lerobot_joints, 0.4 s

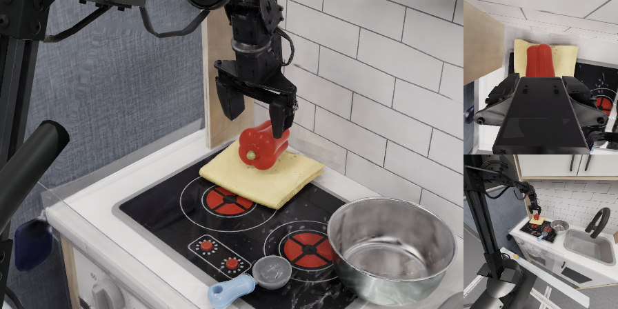R joints 19 26 -4 1 57 8, 395 134 80, 17 3 -99, 18 -98 0, 56. Camera -101 -359 512, 56 60 -57, 73 -68 0
{"j1.pos": 19.3, "j2.pos": 26.4, "j3.pos": -4.5, "j4.pos": 0.8, "j5.pos": 57.5, "j6.pos": 7.8, "grip.pos": 100}

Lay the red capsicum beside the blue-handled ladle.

{"j1.pos": 19.3, "j2.pos": 28.4, "j3.pos": -5.1, "j4.pos": 0.8, "j5.pos": 55.7, "j6.pos": 6.9, "grip.pos": 100}
